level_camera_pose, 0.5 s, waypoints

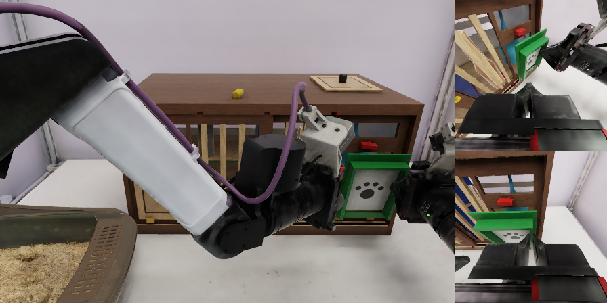R 312 281 489, 1 -8 100, 100 0 -1, 6. L 183 278 442, 77 9 64, 64 1 -77, 0. Camera 425, 0 40 92, 100 0 0
R578570372501492600600500499006 L546570361577509564564501423000

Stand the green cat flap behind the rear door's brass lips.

R578569378501492600600501499000
